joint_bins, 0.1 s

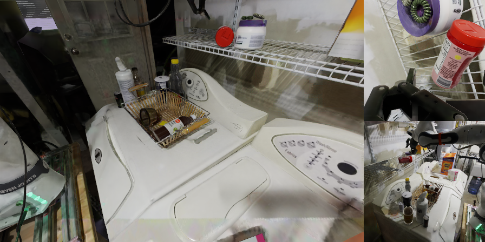R joints 22 11 -30 -87 -3 138 -70, 767 -81 429, 63 -16 -76, -69 33 -64, 88. Camera 274 -544 437, 44 66 -60, 81 -58 -4

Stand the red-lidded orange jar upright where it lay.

126 130 128 133 135 121 135 255
